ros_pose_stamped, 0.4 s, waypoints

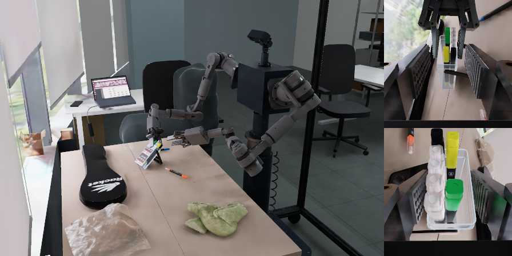R 517 -117 92, 25 88 -41, 60 19 77, 38. L 436 -63 139, 67 -67 -32, -59 -23 -77, 36. Camera 938 1614 847, -32 -88 -34, -94 34 0
right_pose: {position: {x: 0.5171, y: -0.1167, z: 0.0921}, orientation: {x: -0.340, y: -0.768, z: -0.538, w: 0.075}}
right_gripper: {position: 0.0385}
left_pose: {position: {x: 0.4360, y: -0.0630, z: 0.1391}, orientation: {x: -0.525, y: 0.620, z: -0.581, w: 0.049}}
left_gripper: {position: 0.0362}

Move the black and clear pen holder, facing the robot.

right_pose: {position: {x: 0.5172, y: -0.1164, z: 0.0922}, orientation: {x: -0.343, y: -0.767, z: -0.536, w: 0.079}}
right_gripper: {position: 0.0257}
left_pose: {position: {x: 0.4298, y: -0.0573, z: 0.1404}, orientation: {x: -0.524, y: 0.620, z: -0.581, w: 0.049}}
left_gripper: {position: 0.0380}
